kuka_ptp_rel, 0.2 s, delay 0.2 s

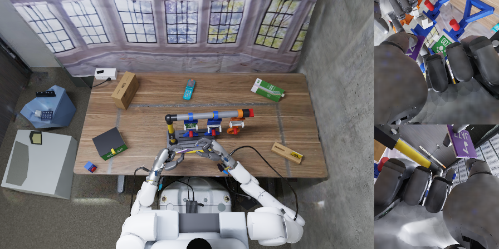R joints -61 -42 -40 -94 19 56 3, 360 6 271, -18 96 23, -98 -18 -2, 23, tips -51 -143 238, -48 -175 237, -21 -141 139, -5 -146 136, 10 -155 126. L joints 100 10 -2 -127 15 -24 -9, 350 70 248, 29 -93 -22, 96 28 6, 3, tips -39 157 221, -42 169 221, -19 148 133, 3 148 132, 18 157 122. Camera -38 34 1387, 43 1 -90, -1 -100 -2

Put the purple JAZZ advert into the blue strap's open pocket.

R: PTP_REL {A1 -0.28, A2 1.87, A3 0.03, A4 -0.53, A5 -2.80, A6 -1.14, A7 -1.75}
R: GRIP(25.8)
L: GRIP(0.0)
